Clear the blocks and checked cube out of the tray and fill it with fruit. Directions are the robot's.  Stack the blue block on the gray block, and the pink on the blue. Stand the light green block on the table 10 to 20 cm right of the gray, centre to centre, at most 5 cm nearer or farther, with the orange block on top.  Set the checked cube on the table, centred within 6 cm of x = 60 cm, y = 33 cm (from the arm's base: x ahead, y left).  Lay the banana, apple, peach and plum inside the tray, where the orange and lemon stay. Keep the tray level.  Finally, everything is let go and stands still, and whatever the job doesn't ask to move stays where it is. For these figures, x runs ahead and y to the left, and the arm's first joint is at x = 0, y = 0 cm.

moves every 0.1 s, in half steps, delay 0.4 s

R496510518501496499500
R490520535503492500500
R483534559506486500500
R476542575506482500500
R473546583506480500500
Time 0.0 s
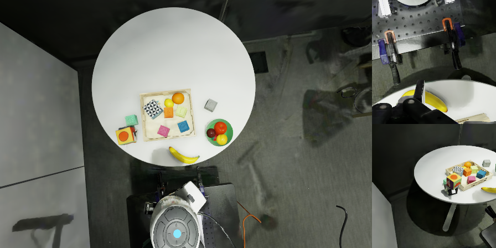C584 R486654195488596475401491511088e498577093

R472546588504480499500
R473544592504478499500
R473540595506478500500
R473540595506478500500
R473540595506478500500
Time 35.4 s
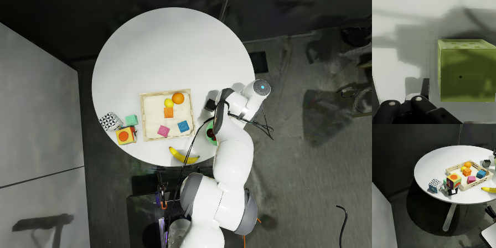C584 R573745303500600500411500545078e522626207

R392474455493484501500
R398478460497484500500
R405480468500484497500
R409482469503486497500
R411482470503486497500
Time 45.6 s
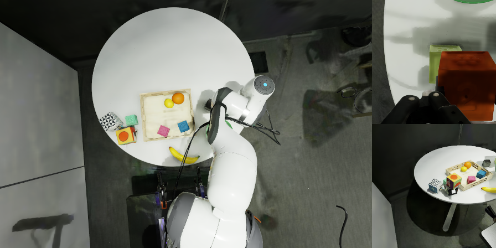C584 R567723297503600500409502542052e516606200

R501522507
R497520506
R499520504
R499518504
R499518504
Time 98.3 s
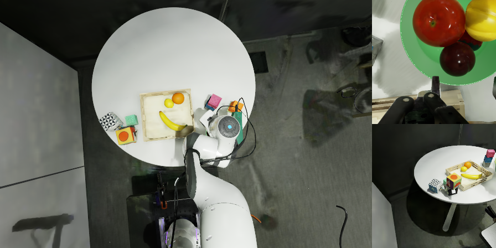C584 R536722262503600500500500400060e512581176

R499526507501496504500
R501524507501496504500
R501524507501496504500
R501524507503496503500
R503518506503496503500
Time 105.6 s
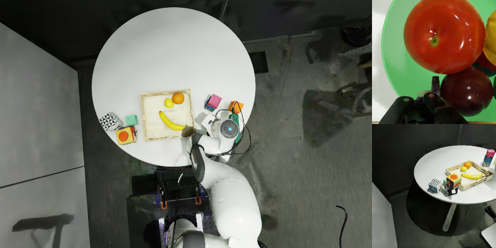C584 R538742262499600500506500400060e519591187

R499502501500502497460
R497502500499502499460
R497502500499502499460
hold
hold
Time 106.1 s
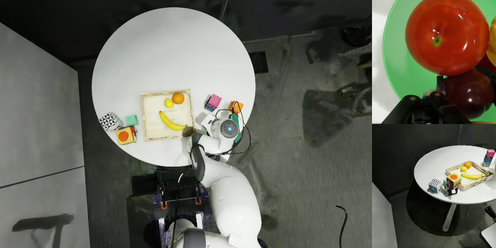C584 R538743263499600501506501400051e520592188

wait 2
R496474487497502500490
R494448472493502501490
R490410473493510501490
R486374475493518501490
R463372489494528503490
R441384497497536503490
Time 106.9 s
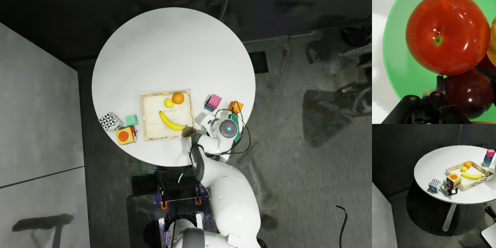C584 R538743263500600501506501400051e519591187

R421420509497540503490
R408452518497540503490
R404480526499540504490
R408494533499540504490
R441496523499530504490
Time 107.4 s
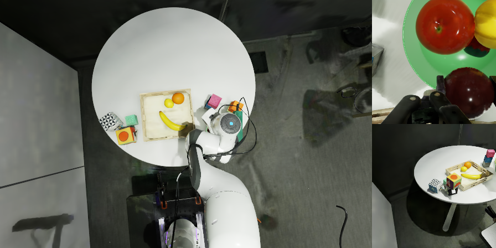C584 R536726265501600500493500400051e514584181

R445506530499530504490
R446514537499532504490
R458514531499526504490
R446520534499528504490
R441524537499532504490
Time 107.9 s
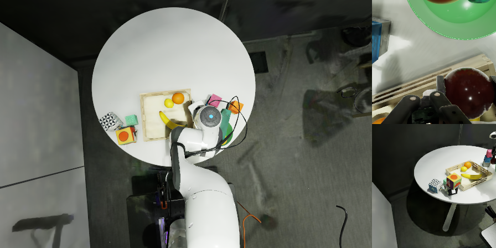C584 R520723272502600501471501404051e507583181

R434530541499538504490
R426536545499540504490
R426544545499540504490
R432548545499540504490
R453536535499530504490
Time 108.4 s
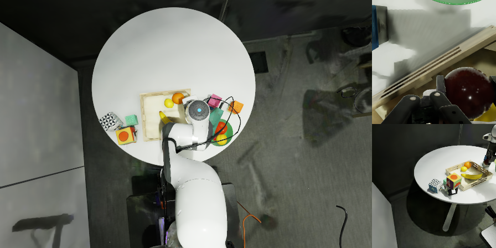C584 R510726278501600501455501411051e504587187

R466540531500528503490
R476538527500526503490
R477538525500526503490
R480532523501520504490
R486528517501514504490
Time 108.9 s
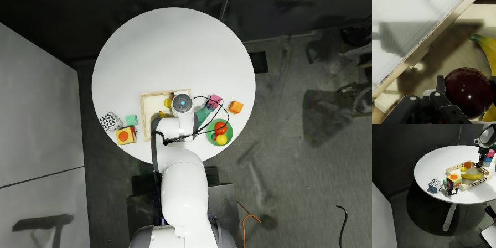C584 R498734284501600500437501423051e498593194

R492526514501510504490
R496522510500506503490
R497520508500506503490
R496518510501504504490
R494518508501504504490
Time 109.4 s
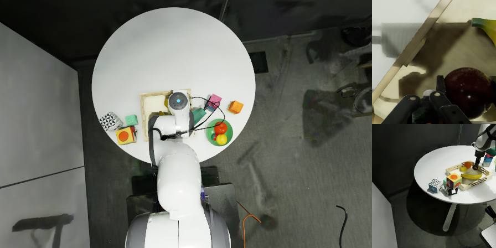C584 R495741287502600500429501430051e496598198

R494518508
R496512507
R496506507
R496502504
R496498504
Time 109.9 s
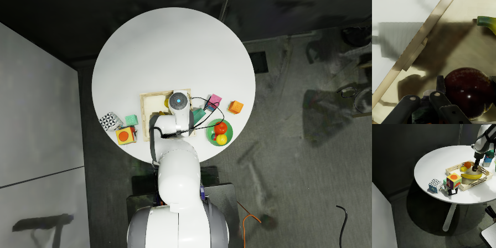C584 R495745288502600500428501431051e496601201

R497498503
R496498501
hold
hold
hold
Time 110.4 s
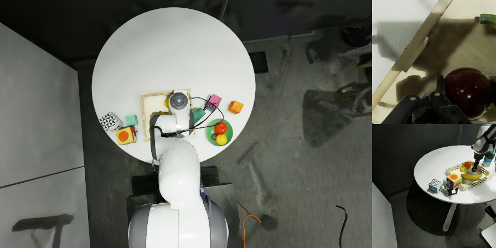C584 R495746289501600500427501431051e496603201

hold
hold
hold
hold
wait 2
R501508504
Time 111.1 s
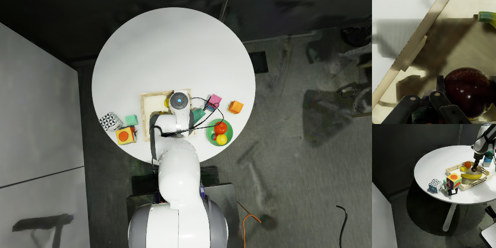C584 R494746289500600500426500433051e496603201

R501516510503500500490
R501524510
R501528507
R501526504
R500520503
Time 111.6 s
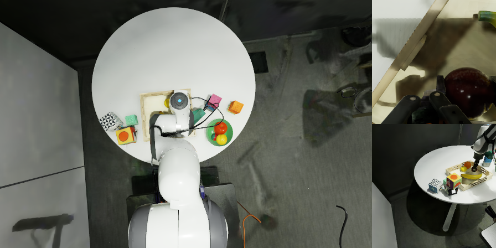C584 R494746289500600500427500432051e496603202

R499512504500500500526
R499506504500500500526
R499502504500500500526
R500502503500500500519
R501502501500500500510
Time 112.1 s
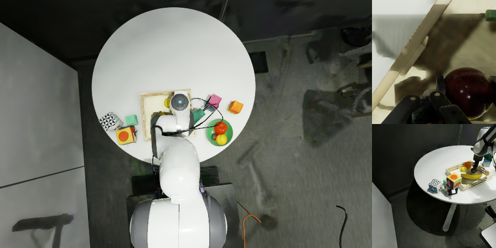C584 R494750290500600501426501432051e496605203

hold
hold
hold
hold
hold
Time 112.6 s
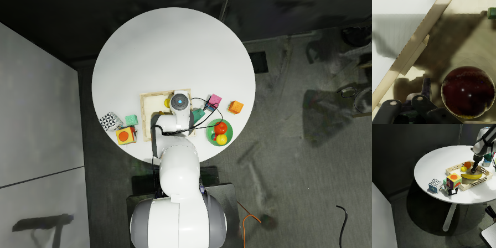C584 R494751290500600501426501432077e496606203

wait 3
R500472483494500500500
R500444463490500499500
R506408460490502499500
R513376456490506499500
R530376445492510500500
R547390431493514501500
R561416419493514501500
R568434412493514501500
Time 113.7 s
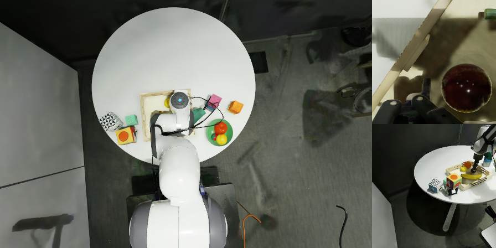C584 R494746290500600500426500432077e496603202

R568446412494514500500
R565450412494514500500
R564454414494514500500
R564454417496512501500
R565458418496512501500
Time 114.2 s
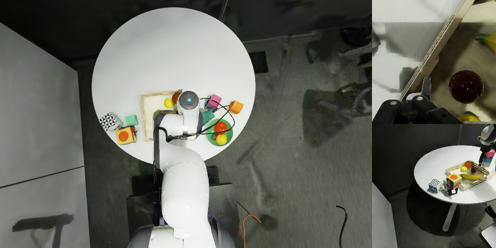C584 R504730285500600500421500438077e499592193

R566460419496512501500
R565466424497514503500
R566470428499514501500
R566474433501514501500
R568478438501512501500
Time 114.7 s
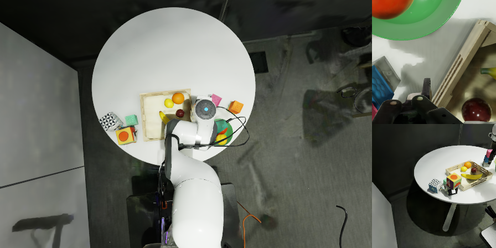C584 R518725275501600499416500445077e502585185

R568482441503512500500
R569486442503512500500
R569490439503512500500
R566492439503512500500
R544492450501510501500
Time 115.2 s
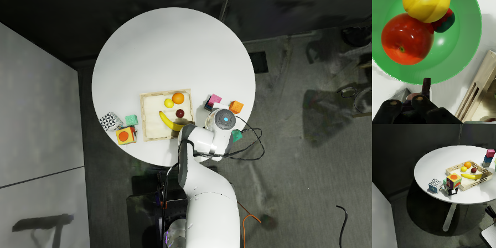C584 R533722266500600498412499453077e506582180

R532500456501508501500
R524508462501508501500
R523514466501506501500
R518512470
R510518479
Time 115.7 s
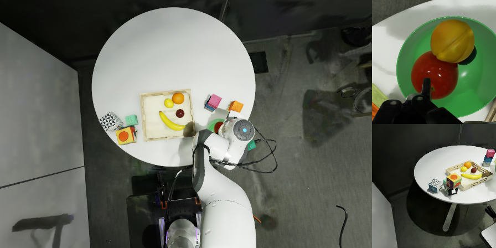C584 R547722259501600499408500460077e509581178

R503522486
R499524490
R497526492
R496524493
R497522494
